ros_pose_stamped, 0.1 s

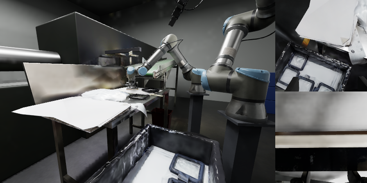R 673 -496 23, 6 -72 -69, 100 9 0, 60. L 372 360 430, 49 0 -87, -1 -100 -1, 88. Camera 452 901 238, 11 -98 -18, -99 -11 0
right_pose: {position: {x: 0.6729, y: -0.4960, z: 0.0229}, orientation: {x: 0.621, y: 0.679, z: -0.264, w: 0.288}}
right_gripper: {position: 0.0595}
left_pose: {position: {x: 0.3721, y: 0.3604, z: 0.4296}, orientation: {x: -0.968, y: 0.003, z: -0.251, w: 0.003}}
left_gripper: {position: 0.0876}

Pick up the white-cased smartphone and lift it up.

right_pose: {position: {x: 0.6743, y: -0.4628, z: 0.0232}, orientation: {x: 0.566, y: 0.726, z: -0.241, w: 0.307}}
right_gripper: {position: 0.0596}
